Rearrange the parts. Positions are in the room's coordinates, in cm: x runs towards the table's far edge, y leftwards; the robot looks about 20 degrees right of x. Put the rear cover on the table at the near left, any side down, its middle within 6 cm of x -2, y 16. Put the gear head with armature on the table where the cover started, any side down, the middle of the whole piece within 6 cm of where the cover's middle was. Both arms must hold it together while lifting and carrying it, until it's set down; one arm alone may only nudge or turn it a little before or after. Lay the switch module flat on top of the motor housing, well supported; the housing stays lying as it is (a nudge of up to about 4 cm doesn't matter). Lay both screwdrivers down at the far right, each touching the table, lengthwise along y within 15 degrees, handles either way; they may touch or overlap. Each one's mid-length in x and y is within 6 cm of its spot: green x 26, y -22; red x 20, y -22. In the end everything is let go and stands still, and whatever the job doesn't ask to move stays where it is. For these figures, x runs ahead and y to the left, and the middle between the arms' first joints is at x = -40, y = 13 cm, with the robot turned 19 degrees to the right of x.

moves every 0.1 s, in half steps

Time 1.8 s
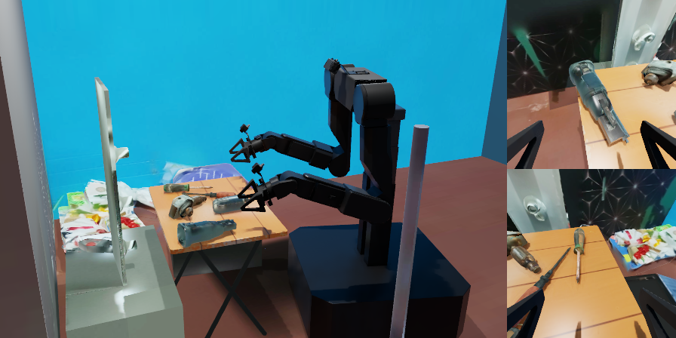C520 R476675753408537491489498599099e591685776 L489677637408538488487500599099e606685639

L498502504e496500500
L489508513506498497500e484502502
L476516532511496491500e467502504
L462522550514496485500e445502506
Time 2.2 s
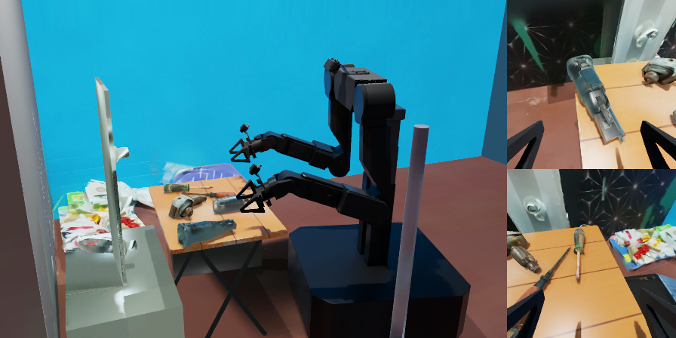C520 R476675753408537491489498599099e591685776 L487679640411543487484497599099e602685639

L452524569516498484500e428502510
L451526583516498482500e420500515
L453530595515498477500e414496517
L458526604515498475500e407490518
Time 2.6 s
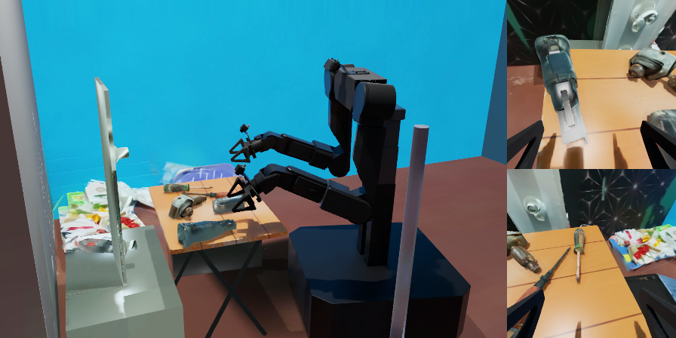C520 R476675753408537491489498599099e591685776 L479685655419558489479488597099e587684641

L464522609513500475500e403486519
L470516609509500475500e401480519
L478514604507498477500e403476521
L485508599504498480500e409472522
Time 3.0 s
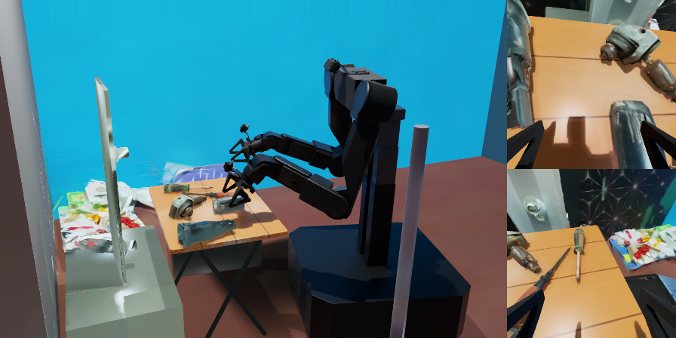C520 R476675753408537491489498599099e591685776 L476689674432573492472485595099e569680644

L492506590502498480500e415470523
L496502576500496484500e423468522
L495498562497496490500e434470519
L496498550497498492500e448474516
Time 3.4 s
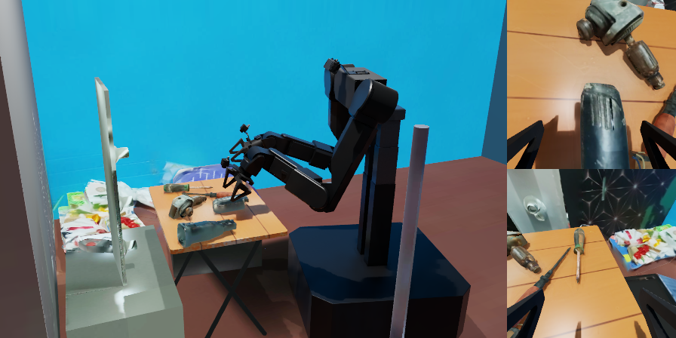C520 R476675753408537491489498599099e591685776 L476690688441580490467487594099e556675647

L498500534499498494500e462480514
L496496522e475486509
L497496512e487492507
L495496508
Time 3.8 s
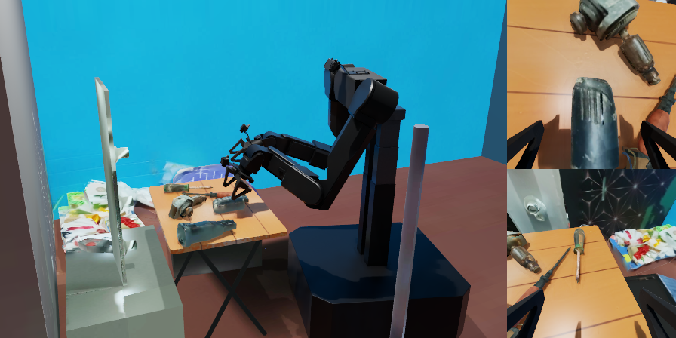C520 R476675753408537491489498599099e591685776 L477690690442581489466488593099e552673648

L495498506
L495496506
L495496506
L495496506
L495496506
L498496504
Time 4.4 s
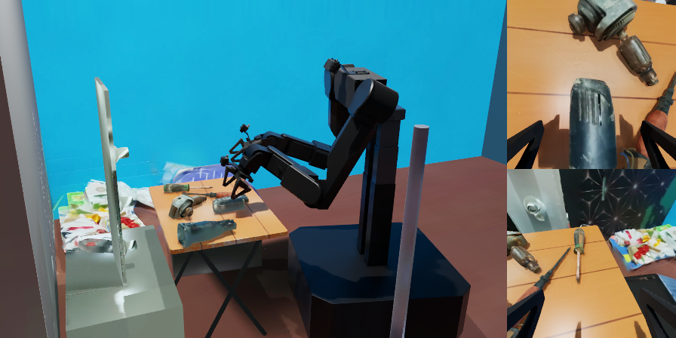C520 R476675753408537491489498599099e591685776 L476690691442581489466488593099e552672649

hold
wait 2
L492526501
L484544502
L494552501
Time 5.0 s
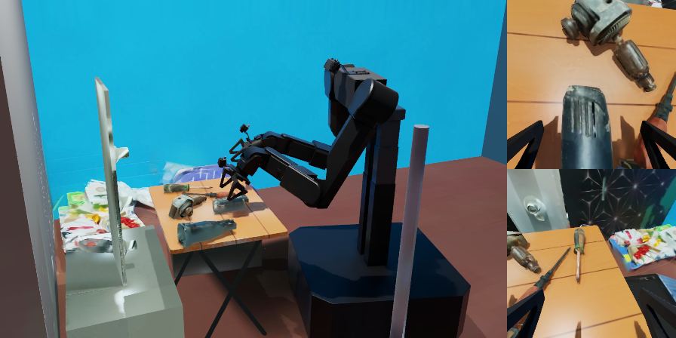C520 R476675753408537491489498599099e591685776 L472692692440579489467488594099e551673650

L502552496501498494500
L506552497501498494500e508504499
L508548497501498492500e504502496
L503534492
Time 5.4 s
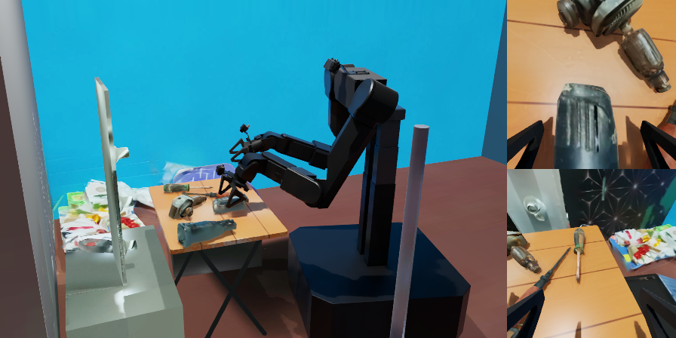C520 R476675753408537491489498599099e591685776 L471699692441580489466487593099e552673651

L501528494
L503526494
L503526494
L504526498
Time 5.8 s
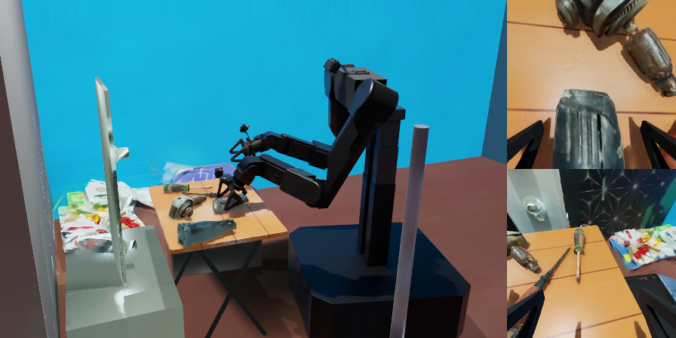C520 R476675753408537491489498599099e591685776 L470702691441580489467488594099e552673651

L506526501e500500496
L510524499e501500494
L507514495
L505506492
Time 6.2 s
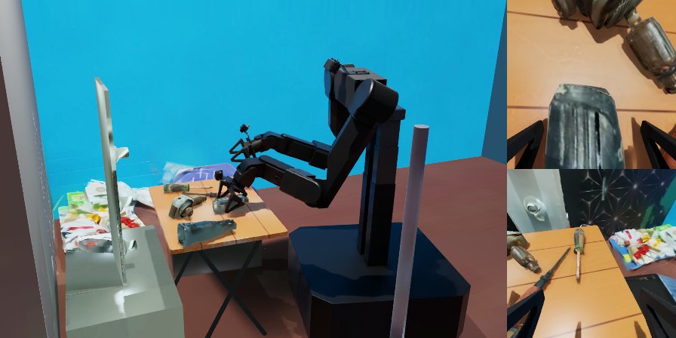C520 R476675753408537491489498599099e591685776 L470704692442581490466487593099e552673651

L505506492
L503506492
L503506492
L505506494
L504506496
L502504500
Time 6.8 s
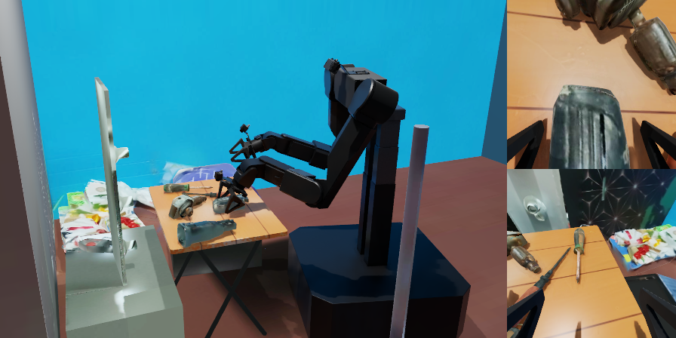C520 R476675753408537491489498599099e591685776 L470705691442581489466488593099e552673651

L502502500
hold
L502500500500500500460
L502502500500500500460
L502502500500500500460
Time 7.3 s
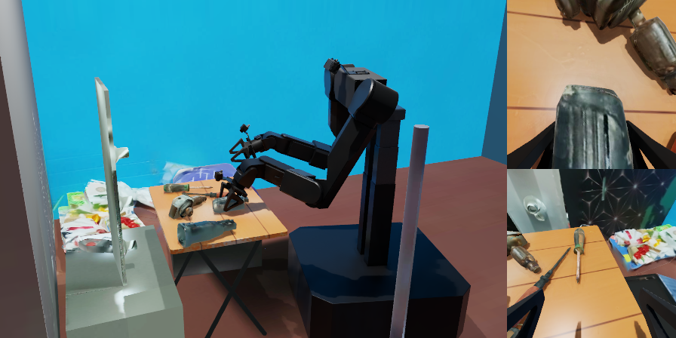C520 R476675753408537491489498599099e591685776 L470705691442581489466488593066e552673651

L502502500500500500460
L502502500500500500460
L502502500500500500460
L502486500
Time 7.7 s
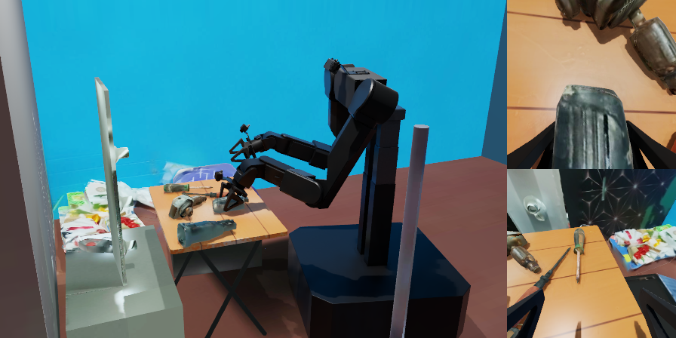C520 R476675753408537491489498599099e591685776 L471705692443581490466488593066e552673650

L502470500
L496452500
L486436498499502506490
L478440500499502510490
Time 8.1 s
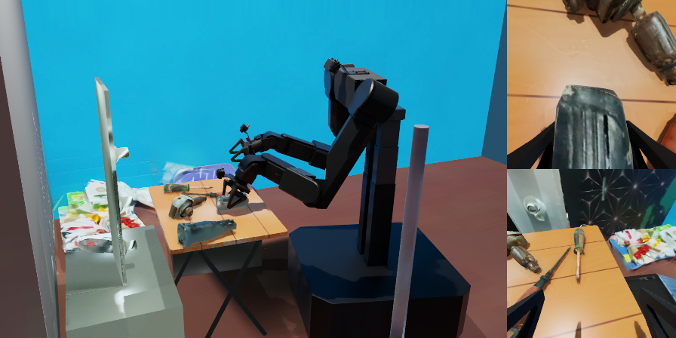C520 R476675753408537491489498599099e591685776 L473700691446583490466489593066e550672649

L478458502499500510490
L488480501
L490484501
L488484501
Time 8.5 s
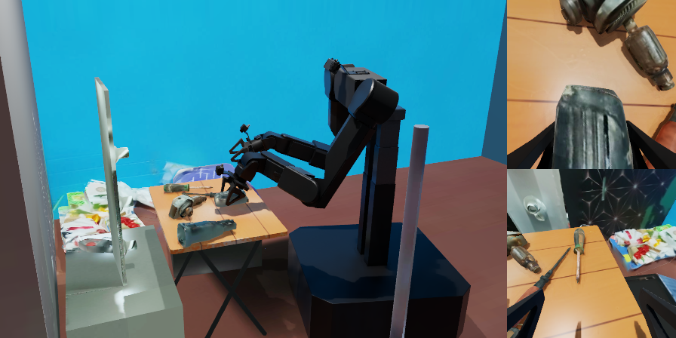C520 R476675753408537491489498599099e591685776 L472699691444582490466488593066e549671648

L490484501
L490484501
L492488501
L496494502
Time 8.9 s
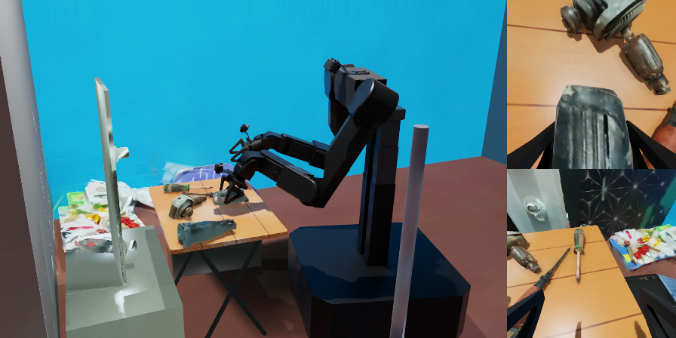C520 R476675753408537491489498599099e591685776 L471697691443582489466488593066e548670648

hold
hold
L520500480
L543500458
L547506453
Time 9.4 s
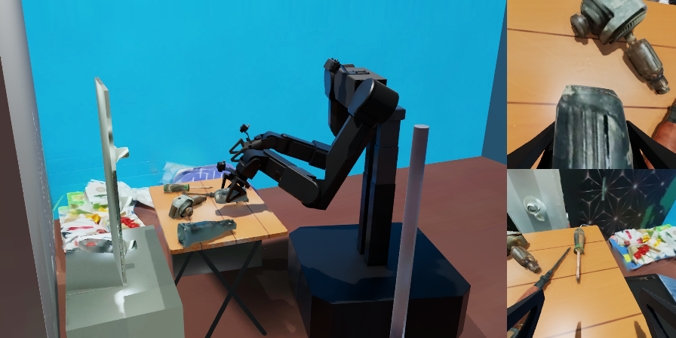C520 R476675753408537491489498599099e591685776 L474695687442580489466488593066e550671643

L558520452
L561514458
L563508457
L562510447
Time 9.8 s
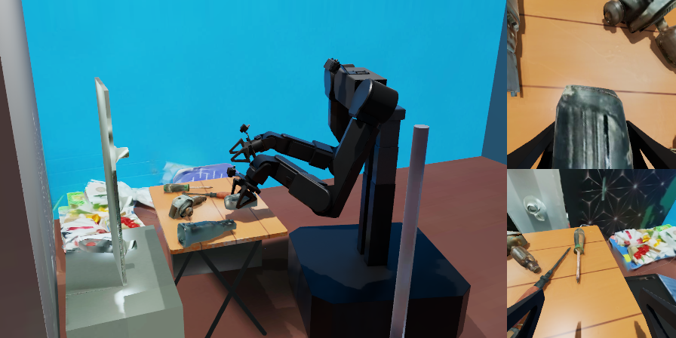C520 R476675753408537491489498599099e591685776 L484696677442581489466488593066e559673633

L564510447
L564508451
L564508449
L560510452
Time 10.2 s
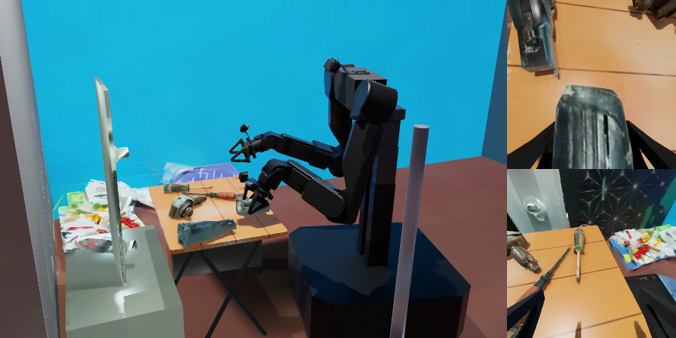C520 R476675753408537491489498599099e591685776 L495697667442581489467489594066e568674623

L551510457
L542510468
L530520481
L521530490
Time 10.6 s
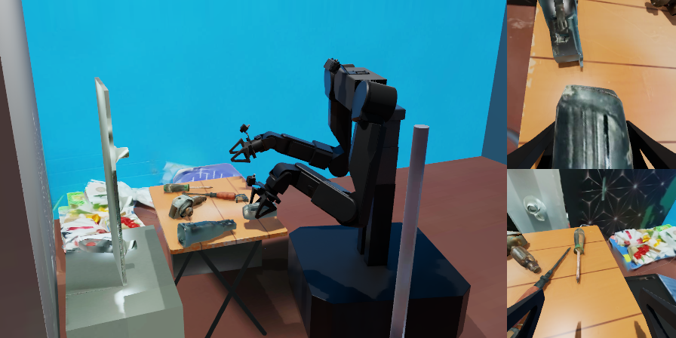C520 R476675753408537491489498599099e591685776 L500698662441580489467488594066e576674617

L519532492
L519532492
L517530492
L517532490
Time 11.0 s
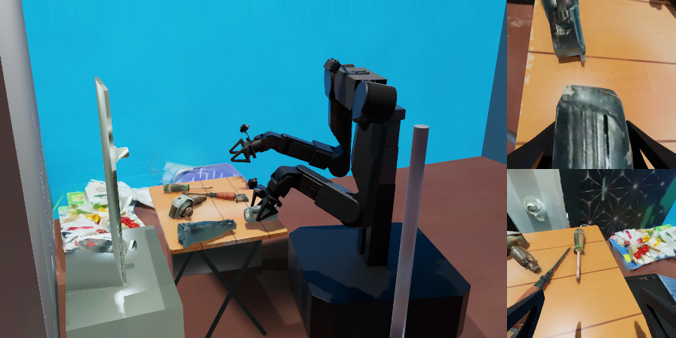C520 R476675753408537491489498599099e591685776 L501700661440580490467487594066e579675618

L517534490
L517534490501498494490
L517528492501498494490
L515522494501500494490
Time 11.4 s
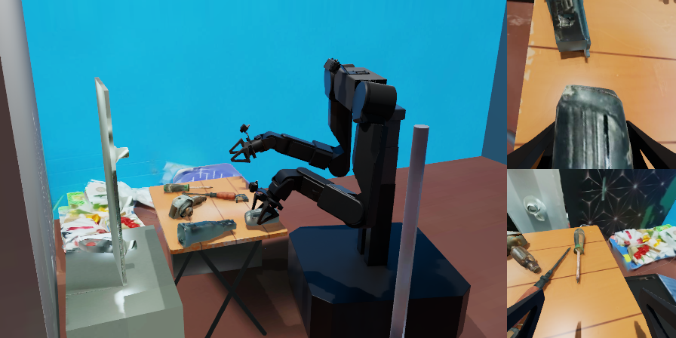C520 R476675753408537491489498599099e591685776 L502703661440580490467487594066e581675618

L513518495
L513518493501498494490
L513518491501498494490
L513518493
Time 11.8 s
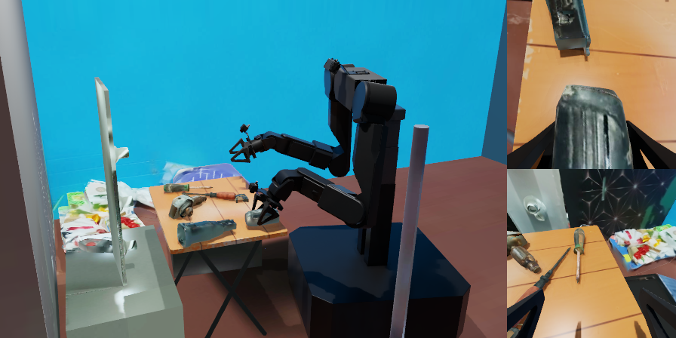C520 R476675753408537491489498599099e591685776 L502704661441580490467487594066e582676618

L511514495
L504506496
L502504498
L502504498
L502504498
L502504498
L502504498
L502504498
L502504498
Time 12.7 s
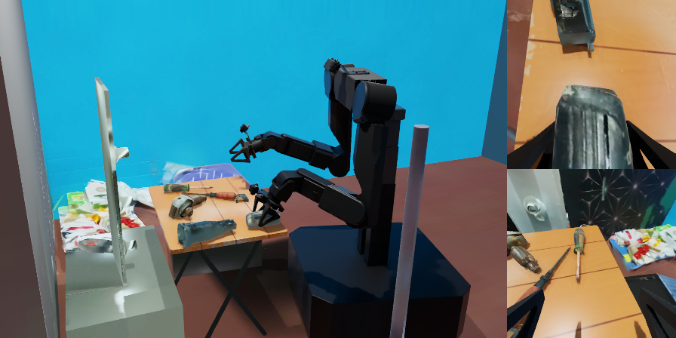C520 R476675753408537491489498599099e591684777 L503705660442581490467487593066e582676617

L502504498
L502504498
hold
R489500505501492492500 L502504500498500500520
R479500510502486484500 L502504500498500500520
R463484524506484485500 L510474501498500500518
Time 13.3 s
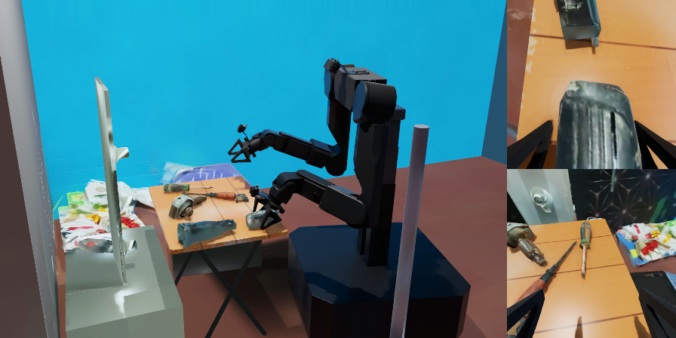C520 R475675752412545483481500598099e587684780 L505706659445582489465489593083e583675617

R459486528506482483500 L513432508
R471494523505490491500 L498434514503504508500
R473498523507492491500 L481422530505516511500
R474504517506484483500 L488416539502524504500
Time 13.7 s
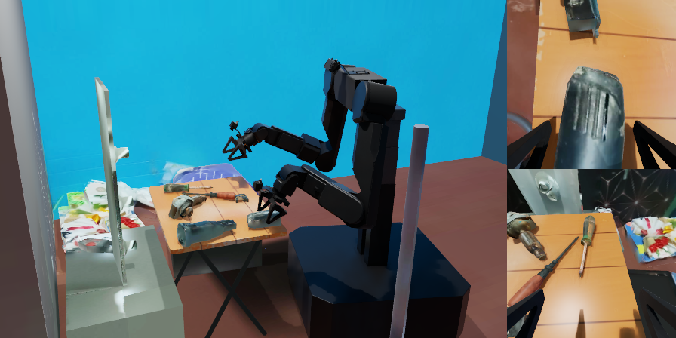C520 R471675754420555475470500595099e578680788 L509699661449585491468491594084e580673614

R470494521505490489500 L481422530501518512500
R465490524507490489500 L472444539503524510500
R470502515506482481500 L476468552502536502500
R471498523507490489500 L468466555500540502500
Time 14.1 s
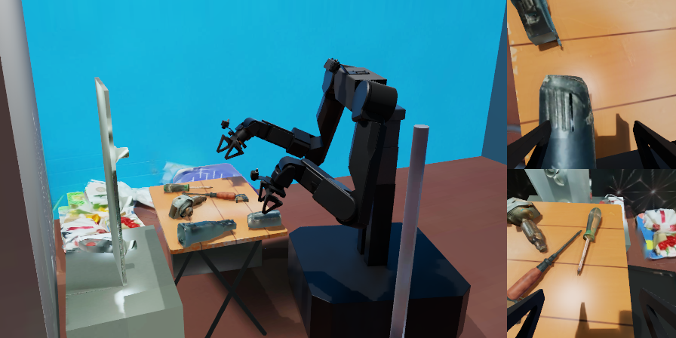C520 R465674757429564469461500592099e568676794 L507694668449586502488491599084e573670612

R482494518 L464462550500538504500e435464487
R498504500 L468468553498538502500e433462489
R502508500 L466470549496540504500
R502508500 L468478551498538502505
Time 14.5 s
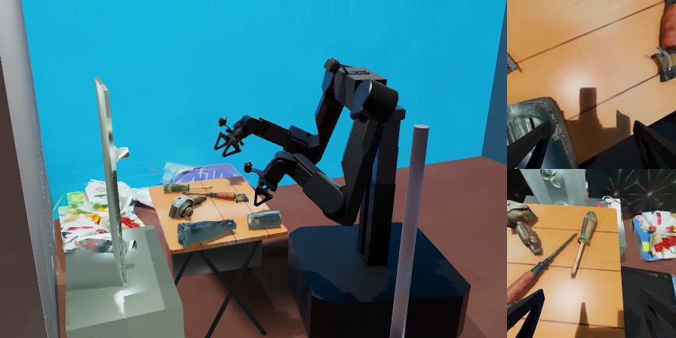C520 R464673758429564470461500592099e566675795 L503692678455588515517492598085e563664610

R502506500 L468482549496536502505
R502504500 L468482553496538502500e431460504
L464478554496536504500e425454506
L464476552494538503500
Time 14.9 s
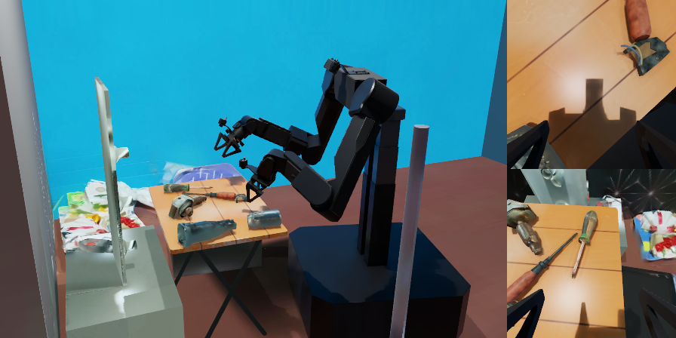C520 R464673758429564470460500592099e566675795 L500692687463590523542494591088e553658610

L468480555494538501500
L469484559496538504500
L469484561496538504500
L468486555494538503500e430452528
